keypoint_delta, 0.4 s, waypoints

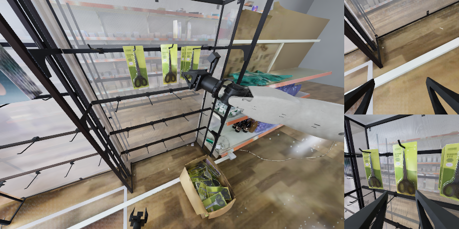R 72 103 467, -69 -22 69, 70 3 71, 48. L -278 1110 196, -13 37 92, 96 28 2, 89. Base. Head -9 35. Camera 1257, -1 58 81, 100 1 0

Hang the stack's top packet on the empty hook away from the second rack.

R581577497478486431453479461 L500500500496499500504501500 B500500500
